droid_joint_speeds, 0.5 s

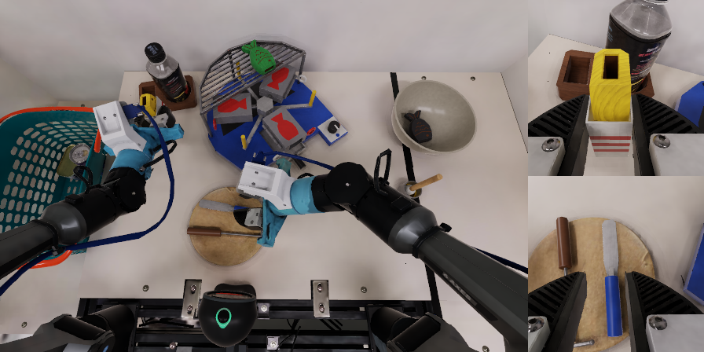R joints 30 94 -50 60 40 -87, 241 19 83, 6 68 -73, 97 -22 -13, 31. L joints -19 98 -38 -36 -34 8, 443 226 95, 90 6 -42, 16 -97 19, 30. Camera 145 -25 588, 30 0 -95, 1 -100 0

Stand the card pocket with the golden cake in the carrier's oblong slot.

[-0.07, -0.53, 0.22, -0.47, -0.24, 0.85, 0.37, 0.00, 0.01, -0.02, -0.04, 0.00, -0.01, 0.74]
